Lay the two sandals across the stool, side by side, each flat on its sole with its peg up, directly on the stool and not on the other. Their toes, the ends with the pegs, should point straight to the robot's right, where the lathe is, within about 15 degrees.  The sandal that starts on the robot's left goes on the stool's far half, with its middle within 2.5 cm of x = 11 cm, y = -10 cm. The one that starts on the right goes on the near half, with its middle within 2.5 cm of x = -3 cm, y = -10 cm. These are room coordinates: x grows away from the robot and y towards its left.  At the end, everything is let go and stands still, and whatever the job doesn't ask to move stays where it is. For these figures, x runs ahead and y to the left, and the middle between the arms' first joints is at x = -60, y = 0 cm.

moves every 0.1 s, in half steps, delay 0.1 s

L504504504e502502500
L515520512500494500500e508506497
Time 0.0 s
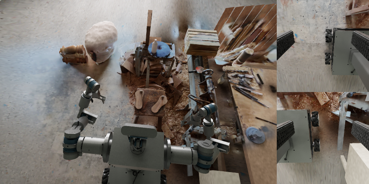C562 R613830332500600501599500488093e644797290 L416822384499600499599501490093e395790342

L531538525502488500500e515512492
L546556535504482502500e525516489
L557572544504480502500e531520487
L562586552506480503500e537522484
L567598559513478507500e542526482
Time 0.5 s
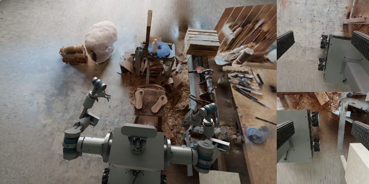C562 R613830332500600501599500488093e644797290 L426833394498600503600501503093e400793340

L571608561517480508500e548528477
L575612563519484510500e552526475
L579612560523490510500e553524472
L585606560527496509500e555524468
L594600553531500509500e557522466
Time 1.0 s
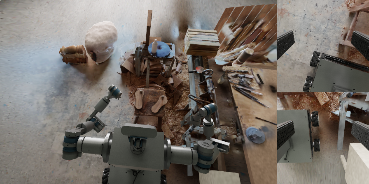C562 R613830332500600501599500488093e644797290 L445861411490597521598507518093e412799335

L605588547533508507500e557520466
L618576536533516505500e555516466
L631564525530520501500e553514466
L638552512528524497500e551512467
L641540499526528495500e545510467
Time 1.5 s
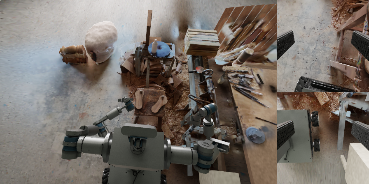C562 R613830332500600501599500488093e644797290 L475880423491587549599505510093e426803326

L637532486522528496500e541506470
L626526477517526494500e536504474
L606518475514524495500e526504477
L580512476510518495500e518504484
L548508483506510497500e511502489
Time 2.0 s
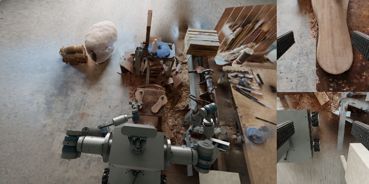C562 R613830332500600501599500488093e644797290 L508887419508577564599500486093e435805320

L519506490e506502495
L506502495
L502502496
L502502498
L502504498
L502504496
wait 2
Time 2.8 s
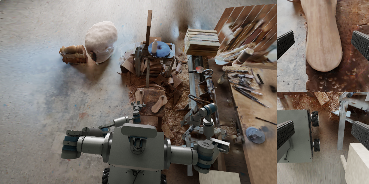C562 R613830332500600501599500488093e644797290 L510888418509576564599501485093e436805319

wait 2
R497502506e498500500
R486506524503498506500e494502503
R471514547507496509500e488506503
R459520569509496513500e483508508
R451526588512496515500e479512510
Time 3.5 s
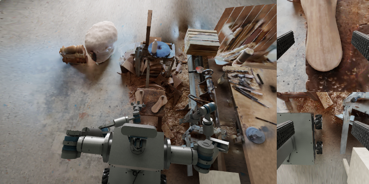C562 R608833341494600505599507490093e641798291 L510888418509576564599501485093e436805319

R445532604516496516500e475512511
R442538619518494516500e471514511
R443542627520494514500e465516514
R443548633521496512500e463516514
R448554636523496510500e461516514
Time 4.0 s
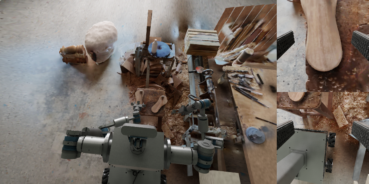C562 R595842369481596519598520496093e635801294 L510888418509576564599501485093e436805319

R456560633525494505500e459516512
R463564627524494499500e459514512
R468568620524494496500e459512514
R473570609523492494500e459512512
R478566597523492492500e459510510
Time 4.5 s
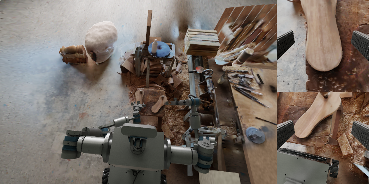C562 R585861405479589541598520509093e624805297 L510888418509576564599501485093e436805319

R481562584521490488500e461508510
R483558572519490486500e463506512
R484552560517492486500e469506509
R487542550515492486500e473504507
R490534535513492489500e478504504
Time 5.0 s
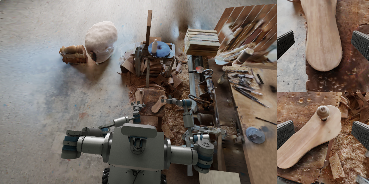C562 R581874422485584553598507518093e616806299 L510888418509576564599501485093e436805319

R493524525509494493500e484502502
R493514513504496496500e490500503
R496504504e496500502
hold
hold
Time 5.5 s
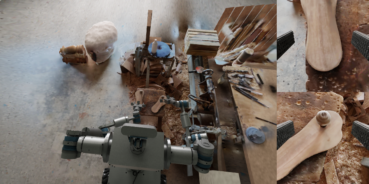C562 R580879427487582556597501522093e612807300 L510888418509576564599501485093e436805319

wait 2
R499506508 L500508502
R499512514500498500500 L503514506
R496514517502496500495 L501518508
R496516517502496500495 L501520510
R496518517500498502489 L501520512
R496518517500498502492 L503520514500500498500
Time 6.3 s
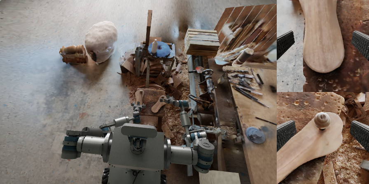C562 R580882430486581557597500525088e611806303 L510893418510577564599501485093e438804320

R496518517500498500488 L503518514
R496518517500498500493 L504516516
R493518515500500500488 L504516516
R493518515500500500492 L504516516
R495516513500500500492 L501514514
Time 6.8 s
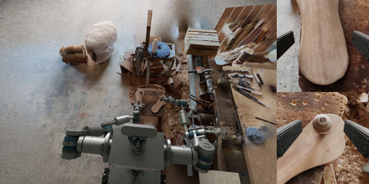C562 R579888434485581556597500526070e608804307 L511898422510577564599500485093e441800324

R497512510 L503510510
R497506506500500500460 L503504506500500500460
R498500502500500500460 L500500502500500500460
R500498500500500500460 L502498500500500500460
R500500500500500500467 L502500500500502500460
